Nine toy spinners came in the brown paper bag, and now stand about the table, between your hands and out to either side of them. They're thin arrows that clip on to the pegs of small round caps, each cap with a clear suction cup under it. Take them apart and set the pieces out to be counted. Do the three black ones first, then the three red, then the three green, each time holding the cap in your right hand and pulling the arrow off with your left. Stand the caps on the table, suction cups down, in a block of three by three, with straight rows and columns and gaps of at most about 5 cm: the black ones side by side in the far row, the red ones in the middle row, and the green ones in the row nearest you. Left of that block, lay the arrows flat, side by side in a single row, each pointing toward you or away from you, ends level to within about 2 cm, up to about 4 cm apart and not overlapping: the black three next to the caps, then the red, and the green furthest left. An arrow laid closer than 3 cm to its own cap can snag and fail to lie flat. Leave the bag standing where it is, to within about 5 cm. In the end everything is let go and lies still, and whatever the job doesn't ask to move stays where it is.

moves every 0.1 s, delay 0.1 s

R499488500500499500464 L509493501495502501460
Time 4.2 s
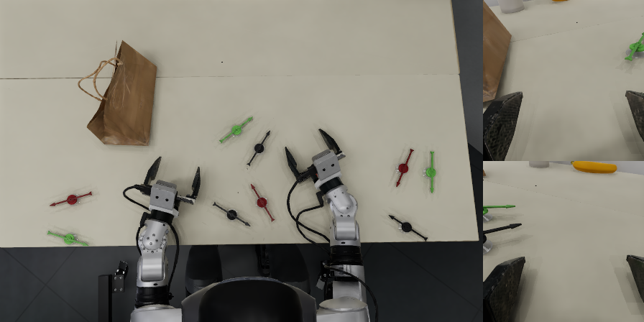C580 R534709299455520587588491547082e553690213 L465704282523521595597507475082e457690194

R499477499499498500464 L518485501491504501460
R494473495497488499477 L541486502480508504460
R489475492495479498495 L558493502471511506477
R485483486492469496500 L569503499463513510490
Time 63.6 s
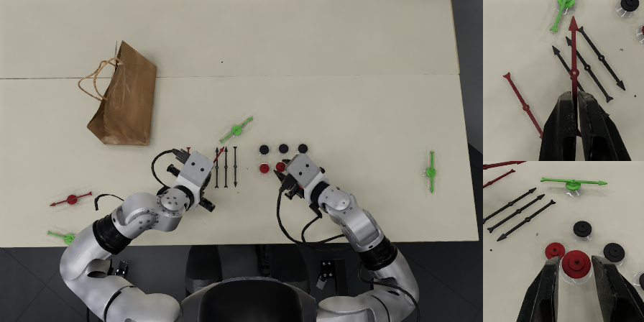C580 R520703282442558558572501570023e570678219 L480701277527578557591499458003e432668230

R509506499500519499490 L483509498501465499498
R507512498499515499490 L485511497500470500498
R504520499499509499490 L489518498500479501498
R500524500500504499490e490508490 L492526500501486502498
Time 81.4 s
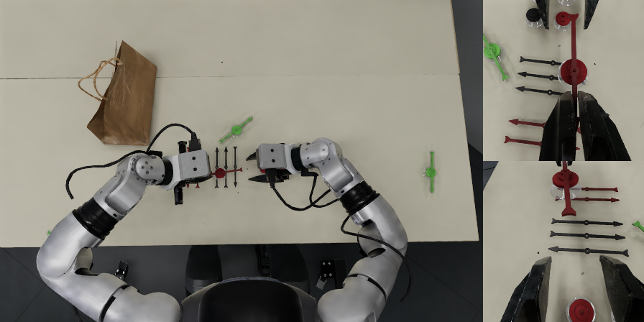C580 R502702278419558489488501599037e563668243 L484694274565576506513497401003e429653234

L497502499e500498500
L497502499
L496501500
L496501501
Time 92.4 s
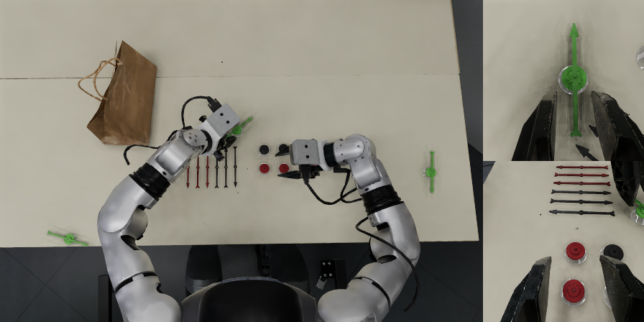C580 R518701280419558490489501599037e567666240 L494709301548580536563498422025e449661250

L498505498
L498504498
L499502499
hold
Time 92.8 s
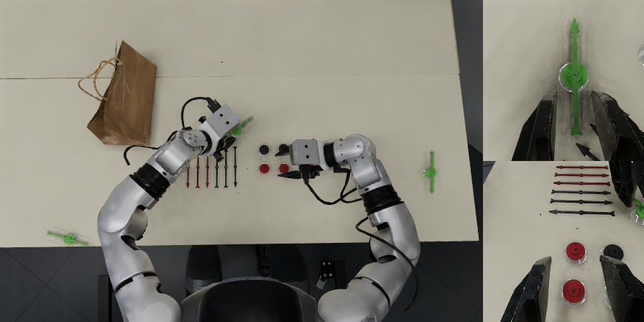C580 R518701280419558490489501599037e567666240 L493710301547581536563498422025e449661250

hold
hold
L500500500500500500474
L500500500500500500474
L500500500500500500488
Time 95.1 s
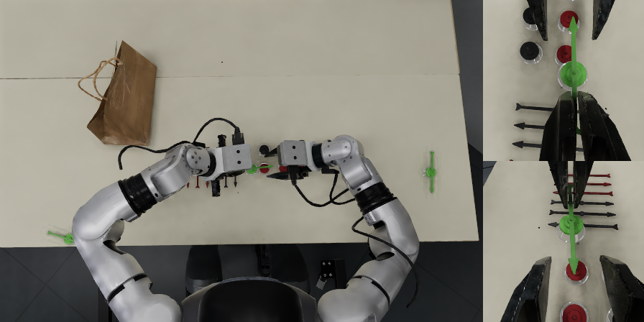C580 R508701279418557490489501599037e566666242 L501699278560580504511497401003e441653247

R475502496
R488502498
R494501499
hold
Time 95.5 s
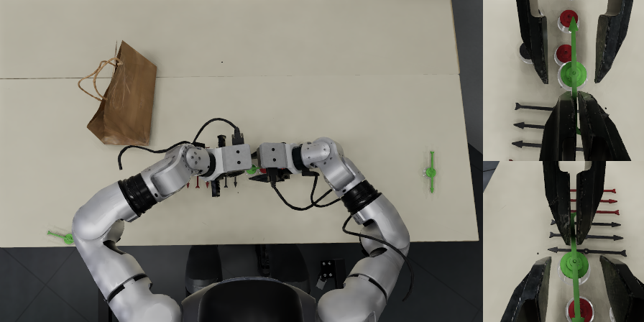C580 R502702278419557490489502599037e563667243 L501699278560580504511497401003e441653247

hold
hold
hold
hold
hold
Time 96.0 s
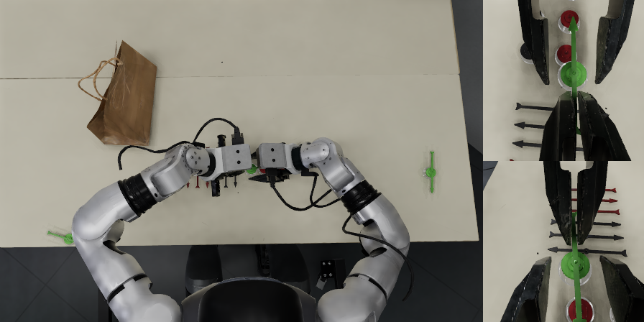C580 R502702278419558490489501599037e563667243 L501699278560580504511497401003e441653247

hold
hold
R500501500500500500462
R500502499500500500462
R500502499500500500476
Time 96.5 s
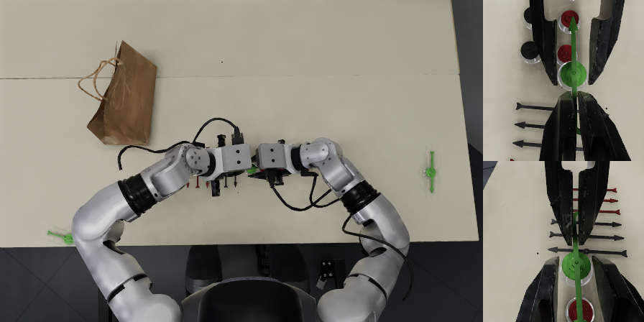C580 R502702278419558490488501599023e563667243 L501699278560580505511497401003e441653247

R500501499500500500478
R500501499500500500478 L500491500
R500501499499500500478 L500481500
R509500500 L492476499
R518499501 L484475499
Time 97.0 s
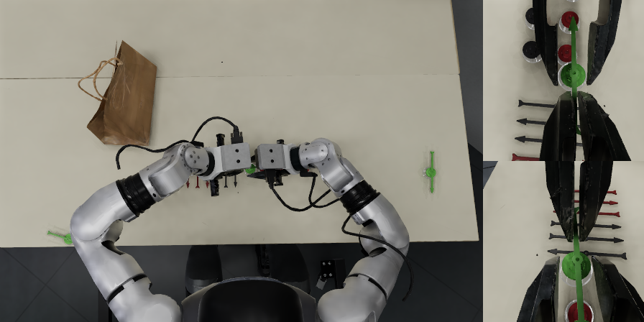C580 R502702278419558490488501599023e564667243 L500695279559580505512498401003e440651246

R521499501500506501490 L474486497499496500498
R519498500500511502490 L472492497500493499498
R511498495501520502490 L474500497500485498498
R504497494501526501490 L476505498500478498498
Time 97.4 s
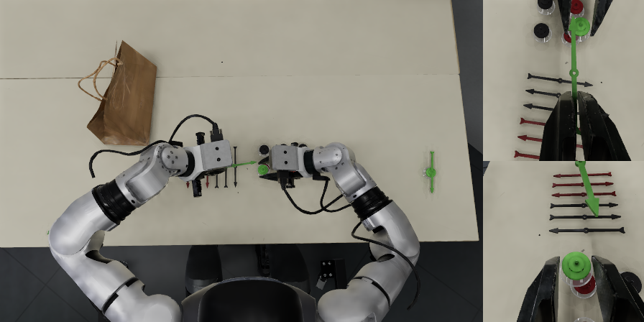C580 R509703278419559500501502600023e569667237 L489692278558581511522498402003e433648240

R500496491501531501490 L475507498500470498498
R499495491501533501490 L469506499501464498498
R501495490501534501490 L465506499502460497498
R502495491501534501490 L465506499502459497498
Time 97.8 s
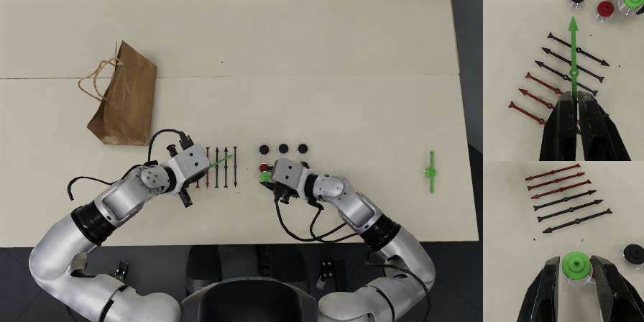C580 R510704274425559531539502592023e574669227 L477696277548581534560498420003e427648231

R503496491501533500490 L465506500503458497498
R502497491501531500490 L465506501503457497498
R503498491501527500490 L465508501503458497498
R503500491500524500490 L466508501503460497498
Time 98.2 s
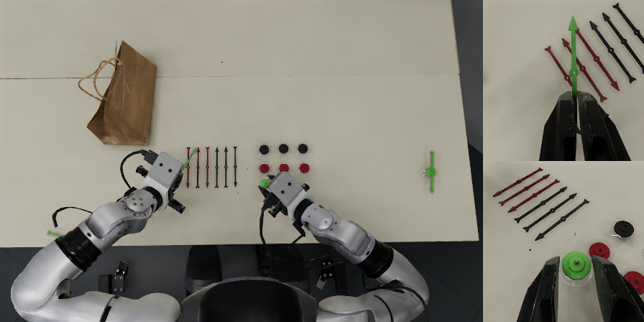C580 R511703272442558558571501570023e572675219 L463700276525579556591500459003e423647221

R503506492500520499490e484520483 L469509501503465498498
R501511493499516499490 L472509501502469499498
R500519496499509499490 L480518501501478499498
R499523499500504499490 L486528499500485499498
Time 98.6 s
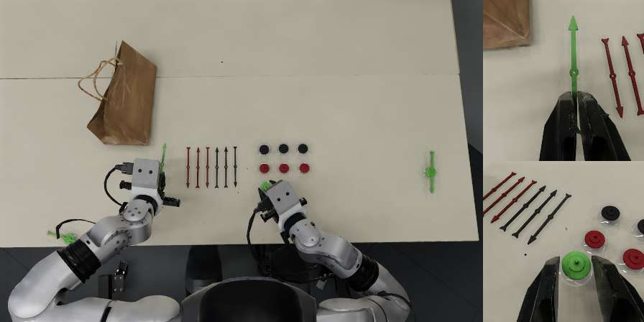C580 R512706271456558568584501554023e567681214 L454703276504577564600499495003e423649218

R499522499 L490529500500492500498
R497518498 L493523501500496502498
R497511497 L496514499
R497507496 L497509497
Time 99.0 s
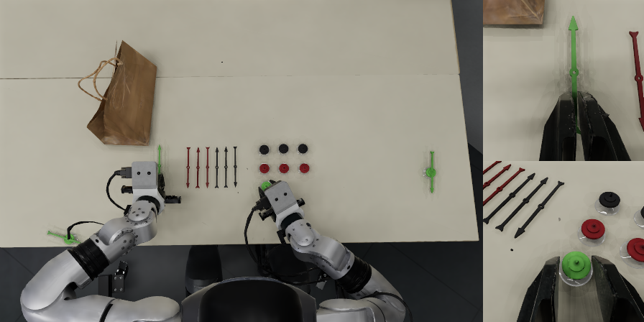C580 R512711272458558570585499552023e566682213 L453711277500576565600498502003e423655219

R497504495 L497504497
R497503495 L498504497
R497503494 L499504496
R498502495 L499504496
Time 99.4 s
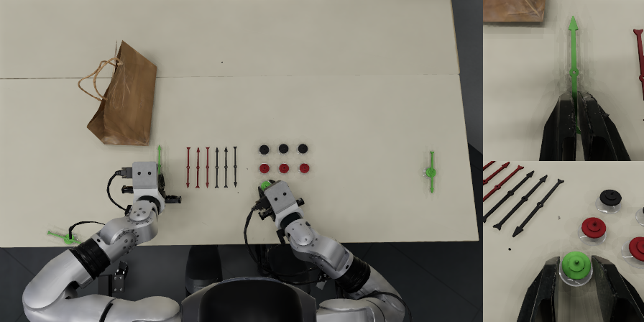C580 R512712272458558570585499552023e566683212 L452711277499576564600499502003e424655219

R498501496 L499503497
R498500498
R498500498
hold
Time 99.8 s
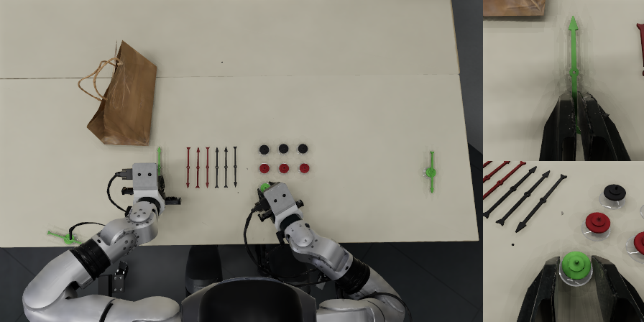C580 R512712271457558569585500553023e566683212 L452712276499577564600499502003e424655219

hold
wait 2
R501500500500500500516 L500500500500500500514
R501500500500500500516 L500500500500500500510
R500500500500500500513 L500500500500500500506
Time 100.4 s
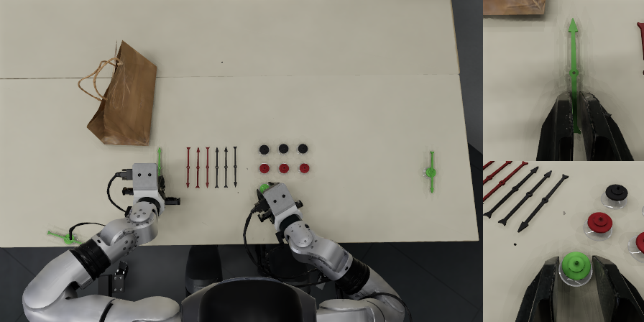C580 R512712271457558569585500553036e566683212 L452712276499577564600499502013e424655219

hold
hold
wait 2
R503487498 L501489497500501500500
R505474496 L501477494500502500500
